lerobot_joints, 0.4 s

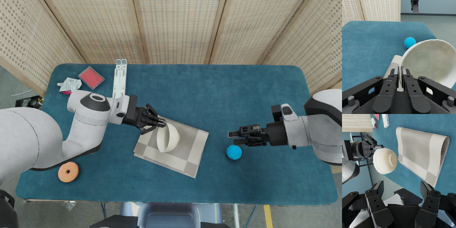R joints 18 -2 -39 -139 51 100 -89, 412 -215 231, -4 85 -53, -10 -53 -84, 64. L joints 20 14 -21 -135 -70 116 96, 474 51 168, -3 -89 -46, -100 1 4, 5. Camera 235 -10 864, 37 3 -93, 7 -100 -1
{"right_j1.pos": 17.6, "right_j2.pos": -1.5, "right_j3.pos": -39.2, "right_j4.pos": -139.3, "right_j5.pos": 50.9, "right_j6.pos": 99.6, "right_j7.pos": -89.2, "right_grip.pos": 75, "left_j1.pos": 20.1, "left_j2.pos": 13.7, "left_j3.pos": -21.2, "left_j4.pos": -134.7, "left_j5.pos": -70.3, "left_j6.pos": 116.2, "left_j7.pos": 95.6, "left_grip.pos": 6}

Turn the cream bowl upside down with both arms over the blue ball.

{"right_j1.pos": 17.8, "right_j2.pos": 10.7, "right_j3.pos": -34.9, "right_j4.pos": -137.2, "right_j5.pos": 66.7, "right_j6.pos": 88.8, "right_j7.pos": -102.1, "right_grip.pos": 75, "left_j1.pos": 25.1, "left_j2.pos": 17.8, "left_j3.pos": -20.5, "left_j4.pos": -135.3, "left_j5.pos": -77.0, "left_j6.pos": 103.0, "left_j7.pos": 105.3, "left_grip.pos": 0}
